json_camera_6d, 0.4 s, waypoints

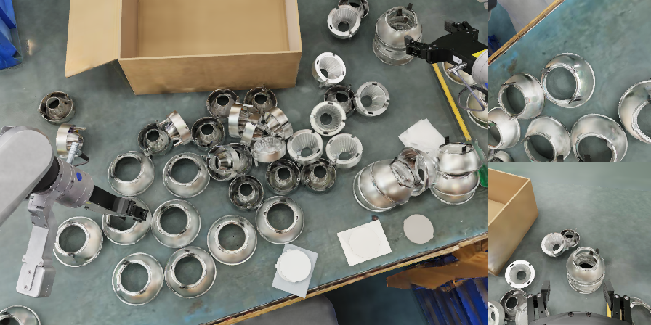R 315 -216 799, -30 -54 79, 92 -37 10, 69. L -200 90 818, 34 36 87, -92 -8 39, 27. Camera 874, 0 -31 -95
{"right": {"position": [0.315, -0.216, 0.799], "rotation": [-0.242, -0.753, -0.612, 0.923, -0.374, 0.096], "gripper": 0.069}, "left": {"position": [-0.200, 0.090, 0.818], "rotation": [-0.211, 0.930, -0.301, -0.916, -0.081, 0.392], "gripper": 0.027}}

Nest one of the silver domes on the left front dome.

{"right": {"position": [0.315, -0.216, 0.799], "rotation": [-0.242, -0.753, -0.612, 0.923, -0.374, 0.096], "gripper": 0.069}, "left": {"position": [-0.192, 0.101, 0.850], "rotation": [-0.212, 0.930, -0.301, -0.916, -0.082, 0.393], "gripper": 0.028}}
